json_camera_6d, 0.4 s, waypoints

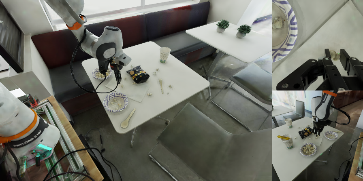R -121 -64 830, -3 66 75, -28 -72 63, 24. Camera 646, 1 -66 -75
{"arm": {"position": [-0.121, -0.064, 0.830], "rotation": [-0.958, 0.194, -0.210, -0.284, -0.723, 0.630], "gripper": 0.024}}

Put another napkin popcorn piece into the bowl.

{"arm": {"position": [-0.112, 0.000, 0.764], "rotation": [-0.927, 0.274, -0.254, -0.374, -0.700, 0.608], "gripper": 0.023}}
